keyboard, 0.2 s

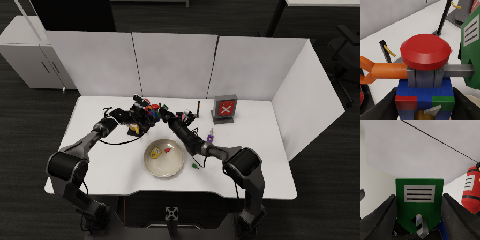R -61 776 561, -61 2 79, 35 90 25, 45. L -121 816 562, 54 68 49, 74 -10 -67, 48. Camera 1028, 1 83 55, 100 -1 0

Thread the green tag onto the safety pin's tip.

R> x6 L> x11
